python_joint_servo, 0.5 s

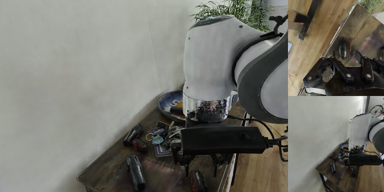R joints 4 21 6 -139 -9 161 77, 476 94 59, 0 0 -100, 86 51 0, 60. Camera 379 434 431, 53 -73 -42, -83 -56 -7
arm.servo_j([0.069, 0.373, 0.102, -2.427, -0.165, 2.814, 1.348])
arm.gripper.move(0.060)

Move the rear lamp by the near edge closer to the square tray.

arm.servo_j([0.097, 0.497, 0.069, -2.378, -0.186, 2.887, 1.365])
